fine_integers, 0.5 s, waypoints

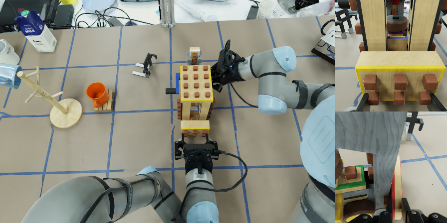R 648 -137 71, 26 68 -69, 96 -26 11, 16. L 416 -82 69, 87 -2 -50, -3 -100 0, 78. Camera 177 -20 802, 42 4 -91, -2 -100 -5
64752,-13671,7148,-19981,-16097,-9570,1580,41575,-8174,6895,27084,-395,15682,7777

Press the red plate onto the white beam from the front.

65451,-13669,7052,-18687,-17138,-8794,34,41557,-8178,6885,27073,-385,15690,3757
